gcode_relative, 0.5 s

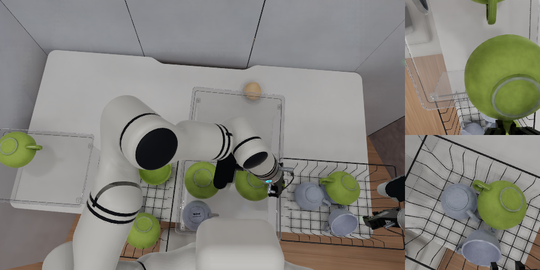R 172 -400 175, 6 5 -100, 46 -89 -2, 27. L 231 -138 222, -7 -42 -91, 99 -13 -1, 11. Camera 104 59 1032, 29 3 -96, 9 -100 0

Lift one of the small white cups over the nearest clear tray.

T1 G91 G1 X-4.7 Y-11.1 Z-8.2 A-3.7 B2.5 C-3.3 S27.5
T2 G91 G1 X0.6 Y-0.5 Z-18.4 A0.3 B-0.1 C-0.1 S0.0
